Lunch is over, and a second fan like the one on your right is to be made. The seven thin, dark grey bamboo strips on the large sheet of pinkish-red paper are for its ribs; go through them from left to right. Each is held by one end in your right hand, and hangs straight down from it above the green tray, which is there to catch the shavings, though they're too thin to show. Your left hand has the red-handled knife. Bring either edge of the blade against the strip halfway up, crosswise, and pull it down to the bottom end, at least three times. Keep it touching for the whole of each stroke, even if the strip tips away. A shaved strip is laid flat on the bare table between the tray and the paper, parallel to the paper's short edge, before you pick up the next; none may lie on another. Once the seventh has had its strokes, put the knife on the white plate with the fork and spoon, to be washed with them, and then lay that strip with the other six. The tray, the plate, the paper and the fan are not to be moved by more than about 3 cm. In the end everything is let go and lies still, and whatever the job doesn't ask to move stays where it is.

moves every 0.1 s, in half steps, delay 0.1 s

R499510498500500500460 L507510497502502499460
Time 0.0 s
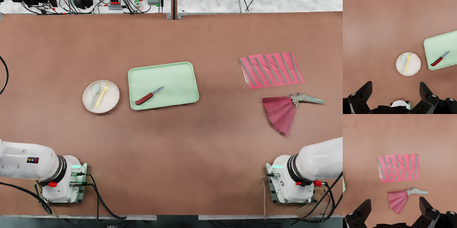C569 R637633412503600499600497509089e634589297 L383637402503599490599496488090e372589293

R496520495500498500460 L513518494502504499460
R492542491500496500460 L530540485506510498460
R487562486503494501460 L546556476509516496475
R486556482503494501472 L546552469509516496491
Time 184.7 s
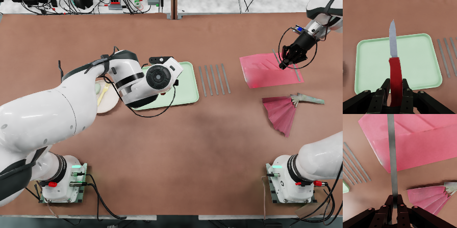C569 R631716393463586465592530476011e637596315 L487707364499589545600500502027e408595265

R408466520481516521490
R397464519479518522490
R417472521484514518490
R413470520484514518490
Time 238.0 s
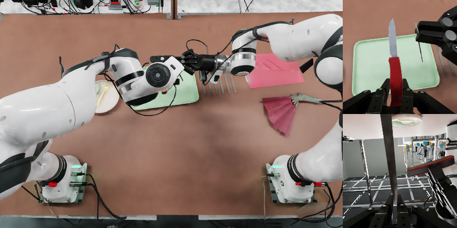C569 R498691385401484498502499400011e615609328 L489707365501590544600498500027e408594268

L490506498506496504490
L496502500506496504490
L496500502505496502490
L496498506
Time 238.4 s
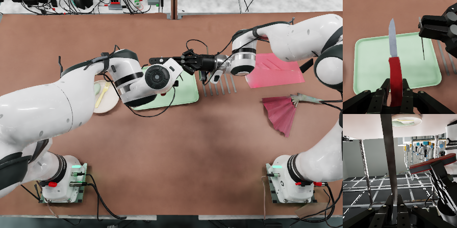C569 R498691385401484498502499400011e615609328 L488708363500590544600499501027e406594268

L495498509
L497498508
L498500505
L500502504
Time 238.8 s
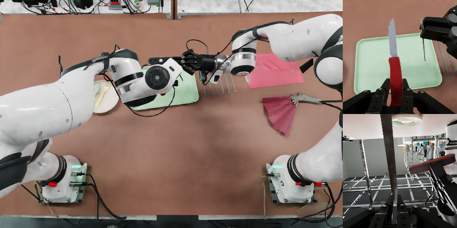C569 R498691385401484498502499400011e615609328 L487707364500590545600499502027e406594268

hold
hold
hold
hold
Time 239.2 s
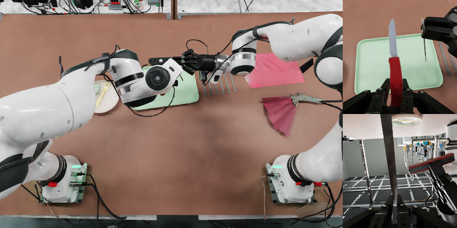C569 R498691385401484498502499400011e615609328 L487708364499589545600500502027e407594267

L504498500
L504498500
L504496500
L504496500
L504496500
L504498500
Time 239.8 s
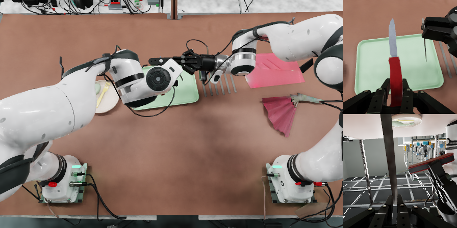C569 R498691385401484498502499400011e615609328 L487708364499589546600500502027e407594267

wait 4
L484502498
L469502498
L440502498498506501490
L416506493496510500490
